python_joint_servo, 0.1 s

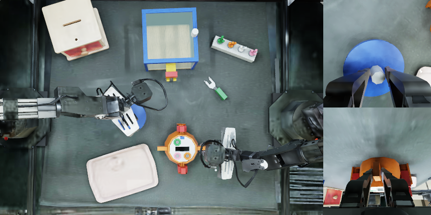R joints 28 -5 58 -87 22 115, -93 -142 46, 6 65 -76, -100 9 1, 12. L joints 5 6 32 -8 38 -26, 11 97 51, -7 -25 -97, -80 -56 20, 22. Camera 0 -2 870, 5 0 -100, 1 -100 0
right.servo_j([0.496, -0.094, 1.008, -1.518, 0.376, 1.998])
right.gripper.move(0.012)
left.servo_j([0.088, 0.098, 0.562, -0.132, 0.666, -0.460])
left.gripper.move(0.022)

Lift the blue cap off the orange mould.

right.gripper.move(0.000)
left.servo_j([0.094, 0.142, 0.574, -0.145, 0.659, -0.460])
left.gripper.move(0.000)
